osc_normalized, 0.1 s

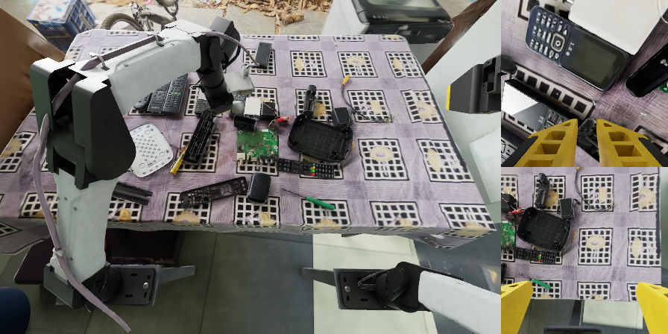R 275 -358 308, 46 0 -89, 0 -100 0, 94. L 481 86 63, 28 -3 -96, -89 -39 -24, 16. Camera 54 -5 542, 42 0 -91, 2 -100 0

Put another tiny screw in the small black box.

[0.000, 0.000, 0.000, 0.000, 0.000, 0.000, -1.00, 0.002, 0.005, -0.037, 0.067, 0.018, -0.035, 0.68]
